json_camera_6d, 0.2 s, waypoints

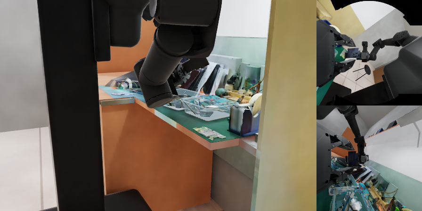R 90 -159 1058, 24 -39 89, 51 83 23, 68. L 97 -169 1061, -14 38 -92, -85 44 31, 55. Camera 322, 0 -97 -26
{"right": {"position": [0.090, -0.159, 1.058], "rotation": [0.828, -0.401, -0.393, 0.510, 0.830, 0.225], "gripper": 0.068}, "left": {"position": [0.097, -0.169, 1.061], "rotation": [-0.516, -0.816, -0.259, -0.845, 0.437, 0.308], "gripper": 0.055}}

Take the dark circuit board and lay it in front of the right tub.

{"right": {"position": [0.089, -0.154, 1.053], "rotation": [0.838, -0.426, -0.341, 0.487, 0.866, 0.115], "gripper": 0.057}, "left": {"position": [0.092, -0.172, 1.090], "rotation": [-0.527, -0.792, -0.307, -0.843, 0.444, 0.303], "gripper": 0.056}}
